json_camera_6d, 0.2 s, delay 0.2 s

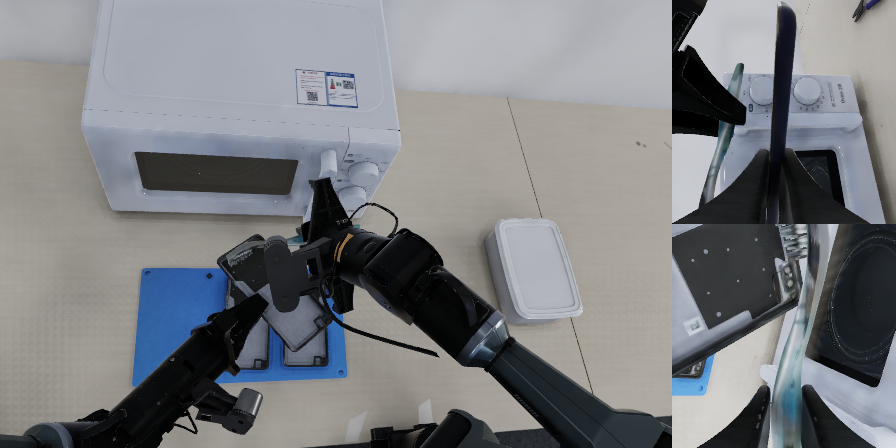R -37 19 693, -44 -11 89, -17 -96 -20, 15. L -100 105 671, 59 -56 58, -31 51 81, 6. Camera 867, 21 -42 -88
{"right": {"position": [-0.037, 0.019, 0.693], "rotation": [-0.884, 0.238, -0.402, -0.168, -0.965, -0.202], "gripper": 0.015}, "left": {"position": [-0.100, 0.105, 0.671], "rotation": [0.748, 0.652, -0.125, -0.306, 0.505, 0.807], "gripper": 0.006}}

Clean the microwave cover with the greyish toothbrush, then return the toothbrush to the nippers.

{"right": {"position": [-0.030, 0.018, 0.686], "rotation": [-0.887, 0.213, -0.410, -0.153, -0.973, -0.173], "gripper": 0.000}, "left": {"position": [-0.100, 0.105, 0.671], "rotation": [0.749, 0.650, -0.125, -0.304, 0.506, 0.807], "gripper": 0.000}}
